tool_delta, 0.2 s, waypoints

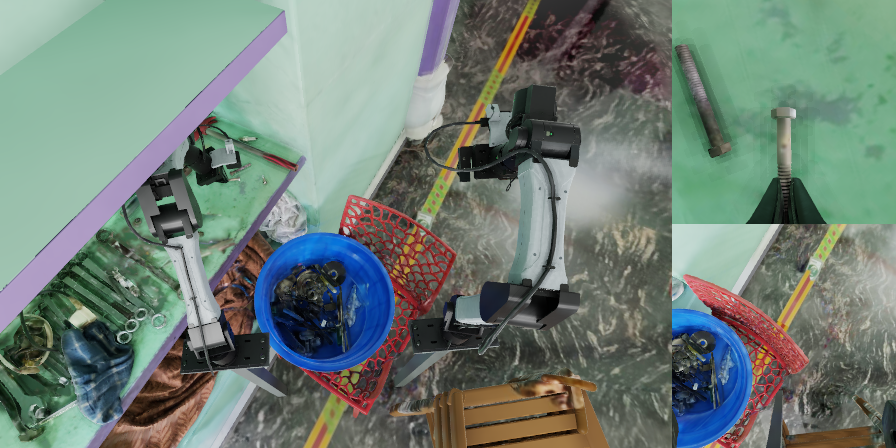R 302 641 489, -4 88 48, 100 2 6, 98. L -342 904 659, 34 93 16, 26 7 -96, 6. Camera 946, -1 87 49, 100 1 0

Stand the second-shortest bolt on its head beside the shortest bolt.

R500500500500500500500 L519506478508472509494
